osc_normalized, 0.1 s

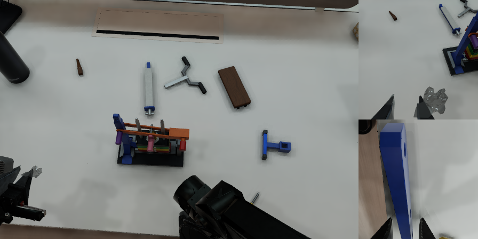R 230 -114 15, 3 -26 -97, 100 10 0, 26. L 287 286 209, 80 -14 -58, -18 -98 0, 22. Camera 149 0 765, 42 2 -91, 5 -100 0

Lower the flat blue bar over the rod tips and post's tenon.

[0.000, 0.000, 0.000, 0.000, 0.000, 0.000, 0.49, 0.000, 0.000, 0.000, 0.000, 0.000, 0.000, 0.49]
